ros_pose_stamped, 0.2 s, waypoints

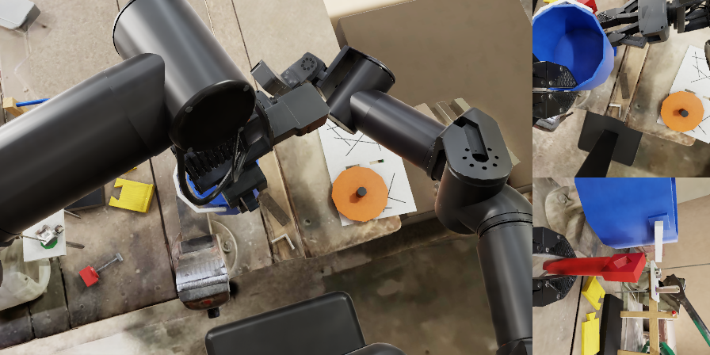R 462 53 83, -36 88 -32, 93 33 -12, 21. L 348 17 226, -7 -1 -100, -95 -29 7, 4. Camera 206 16 890, 24 -6 -97, -26 -97 0
right_pose: {position: {x: 0.4620, y: 0.0531, z: 0.0826}, orientation: {x: -0.496, y: -0.642, z: -0.295, w: 0.504}}
right_gripper: {position: 0.0208}
left_pose: {position: {x: 0.3482, y: 0.0174, z: 0.2256}, orientation: {x: 0.803, y: -0.595, z: -0.026, w: 0.027}}
left_gripper: {position: 0.0036}

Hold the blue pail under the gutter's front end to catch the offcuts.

right_pose: {position: {x: 0.4650, y: 0.0534, z: 0.0814}, orientation: {x: -0.496, y: -0.645, z: -0.296, w: 0.501}}
right_gripper: {position: 0.0000}
left_pose: {position: {x: 0.3189, y: 0.0069, z: 0.2241}, orientation: {x: 0.764, y: -0.644, z: -0.025, w: 0.031}}
left_gripper: {position: 0.0000}
